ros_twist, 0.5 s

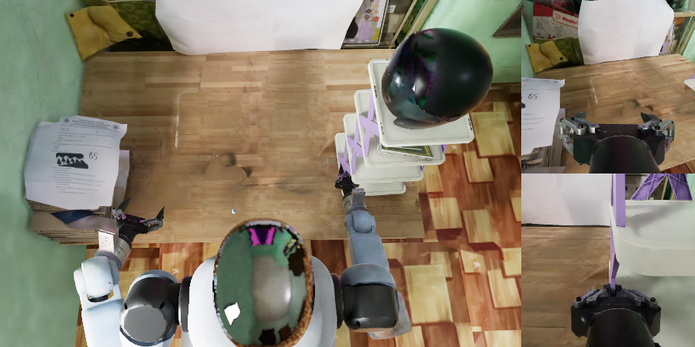R 513 -339 46, 89 3 -45, 3 -100 -1, 6. L 297 329 341, 78 -21 -59, -27 -96 -1, 103. Camera -10 11 1493, 32 -2 -95, -2 -100 1

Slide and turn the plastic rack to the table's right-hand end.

right_twist: {linear: {x: 0.003, y: -0.017, z: 0.000}, angular: {x: 0.00, y: -0.01, z: 0.00}}
right_gripper: {position: 0.000}
left_twist: {linear: {x: 0.000, y: 0.000, z: 0.000}, angular: {x: 0.00, y: 0.00, z: 0.00}}
left_gripper: {position: 0.103}
